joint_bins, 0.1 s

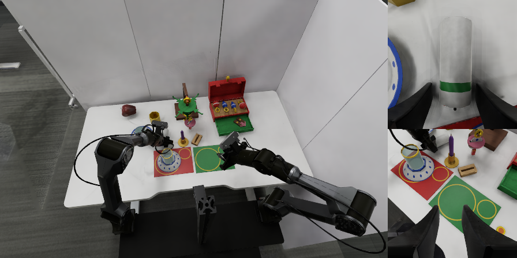R joints 46 54 -31 -3 26 6, 195 -120 212, 52 49 -70, 68 -73 0, 29. L joints -26 113 -55 15 14 -21, 376 157 17, 37 -9 -93, -23 -97 0, 52. Camera -181 10 975, 55 -2 -84, -7 -100 -1

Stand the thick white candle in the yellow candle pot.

128 128 128 128 128 128 76 128 128 128 128 128 128 134
